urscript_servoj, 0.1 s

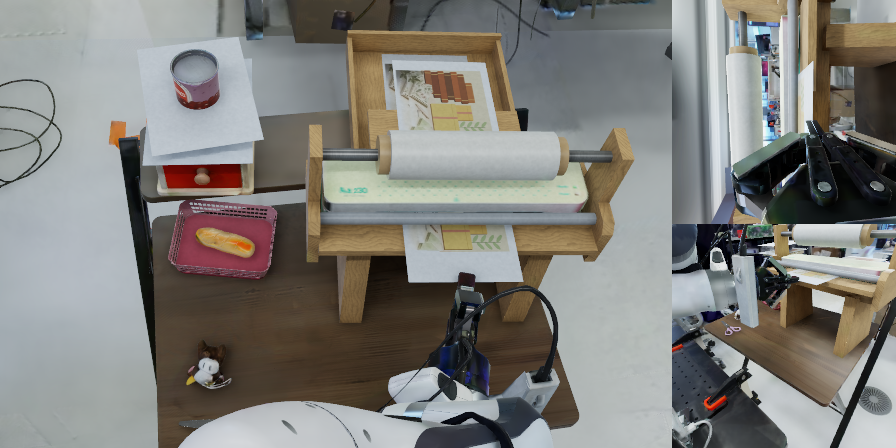R joints 69 45 -57 -146 -153 118 117, 592 -47 237, 97 -22 -8, -8 -1 -100, 1. Camera 136 190 1093, 54 -7 -84, -4 -100 6
servoj([1.2050, 0.7786, -0.9930, -2.5477, -2.6620, 2.0643, 2.0462])
rq_move(251)

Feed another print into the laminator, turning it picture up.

servoj([1.1286, 0.8521, -0.9648, -2.4336, -2.6747, 2.0844, 2.0806])
rq_move(255)
